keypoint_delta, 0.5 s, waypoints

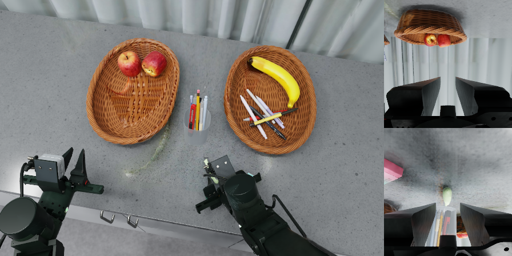R 68 741 207, -32 68 66, -90 0 -44, 35. L -254 616 227, 14 19 97, -99 1 14, 24. Camera 775, 1 90 43, 100 -1 0

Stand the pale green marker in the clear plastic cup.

R501526498495499499503499503 L500500500495500501504500499
